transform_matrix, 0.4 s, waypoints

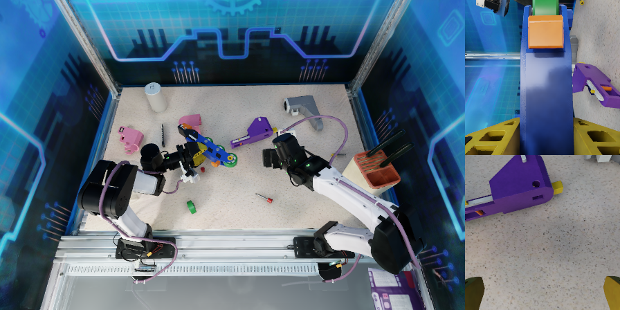R 297 -166 152, 70 8 -71, 10 -99 -1, 85. L 300 103 160, 36 -93 -3, -4 2 -100, 33. Camera -164 -8 951, 49 1 -87, 0 -100 -2
right matrix: 0.706 0.100 0.701 0.297 0.061 -0.995 0.081 -0.166 0.706 -0.015 -0.709 0.152; gripper: 0.085
left matrix: -0.932 -0.045 0.358 0.300 -0.359 0.016 -0.933 0.103 0.036 -0.999 -0.031 0.160; gripper: 0.033

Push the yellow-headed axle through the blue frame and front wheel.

right matrix: 0.647 -0.344 0.681 0.316 -0.233 -0.939 -0.254 -0.226 0.726 0.006 -0.687 0.122; gripper: 0.087
left matrix: -0.928 -0.047 0.369 0.300 -0.370 0.020 -0.929 0.102 0.036 -0.999 -0.036 0.160; gripper: 0.020
